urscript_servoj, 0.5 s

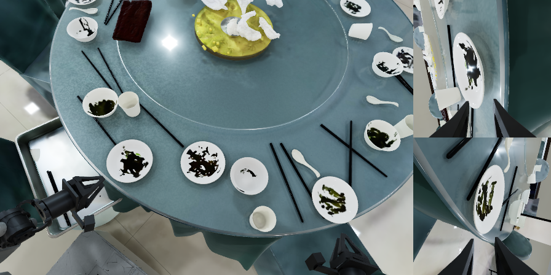R joints -47 -82 72 85 10 13 4, 650 -547 67, 82 27 -50, 47 15 87, 23. L joints -27 17 -21 -137 -89 17 47, 393 101 44, 84 -16 -51, -51 7 -86, 26. Camera 421 -213 737, 36 19 -91, 57 -82 5
servoj([-0.8166, -1.4319, 1.2539, 1.4910, 0.1757, 0.2185, 0.0653]) # right
rq_move(190) # right
servoj([-0.4776, 0.2966, -0.3602, -2.3989, -1.5544, 0.2937, 0.8139]) # left
rq_move(180) # left

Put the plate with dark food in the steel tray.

rq_move(186) # right
servoj([-0.3364, 0.2540, -0.3611, -2.3059, -1.5368, 0.2789, 0.9544]) # left
